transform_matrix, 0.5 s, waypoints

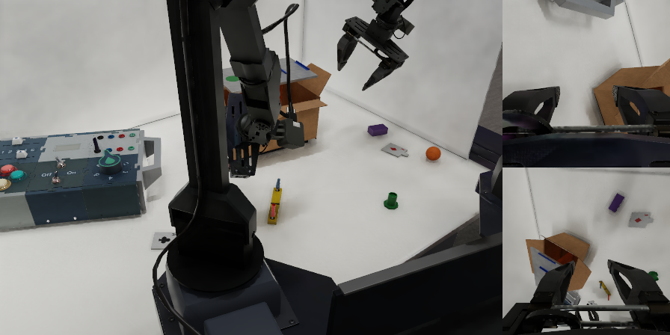R 393 -175 197, 33 18 -93, -86 -36 -37, 66. L 312 169 128, 71 8 -70, 69 -27 68, 67. Camera -395 415 586, 76 -33 -56, -39 -92 0
right matrix: 0.399 -0.856 0.328 0.393 -0.916 -0.358 0.178 -0.175 -0.035 -0.372 -0.928 0.197; gripper: 0.066
left matrix: 0.136 0.686 0.714 0.312 0.960 -0.270 0.076 0.169 0.245 0.675 -0.696 0.128; gripper: 0.067

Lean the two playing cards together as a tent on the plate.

right matrix: -0.200 -0.927 0.318 0.368 -0.955 0.257 0.150 -0.219 -0.220 -0.274 -0.936 0.144; gripper: 0.067
left matrix: 0.325 0.925 0.194 0.244 0.906 -0.364 0.215 0.294 0.270 0.106 -0.957 0.064
